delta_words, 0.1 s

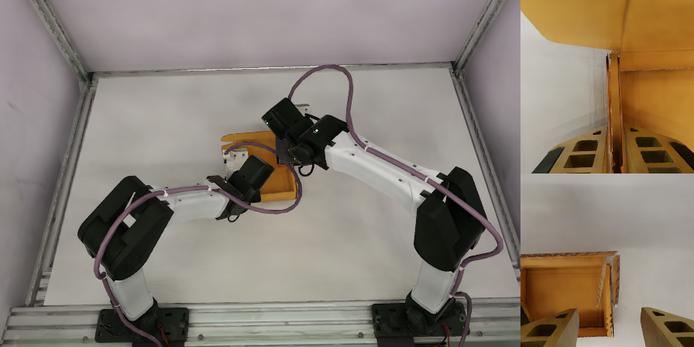R 61 789 498, -4 85 52, 100 1 7, 40. L -80 911 475, -6 78 63, 100 0 9, 6. Camera 943, -2 87 48, 100 3 0

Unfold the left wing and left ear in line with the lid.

R right 2 down 22 away 13 cw 1 tipright 2 open 1 L tipaway 0 close 3
